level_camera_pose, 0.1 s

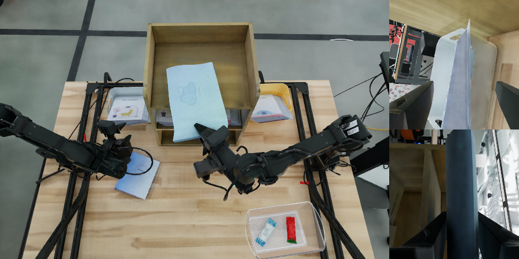R 5 659 301, -64 -1 77, 0 -100 -2, 23. L -265 901 404, 38 39 84, 17 86 -48, 55. Camera 1029, -1 91 41, 100 1 0
R501665325436499577500400498023 L434725351538539584517586452055

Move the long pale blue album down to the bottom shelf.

R501663316433499574501400499000
